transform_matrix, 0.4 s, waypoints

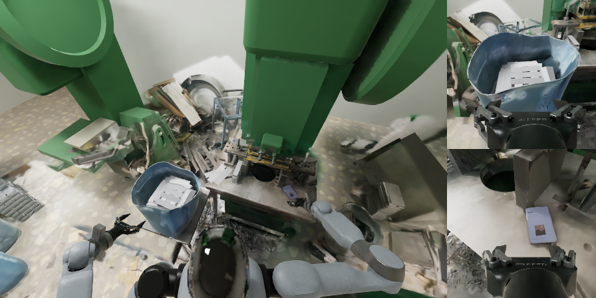R 509 -477 62, 58 16 -80, 27 -96 0, 82. L 297 469 283, 75 -28 -60, -36 -93 -2, 102. Camera -69 -19 1238, 67 2 -74, 1 -100 -2
right matrix: 0.771 0.268 0.578 0.509 0.217 -0.963 0.158 -0.477 0.599 0.004 -0.801 0.062; gripper: 0.082
left matrix: 0.552 -0.363 0.751 0.297 -0.229 -0.932 -0.282 0.469 0.802 -0.017 -0.597 0.283; gripper: 0.102

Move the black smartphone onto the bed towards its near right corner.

right matrix: 0.731 0.361 0.579 0.575 0.283 -0.933 0.223 -0.503 0.621 0.001 -0.784 0.034; gripper: 0.083
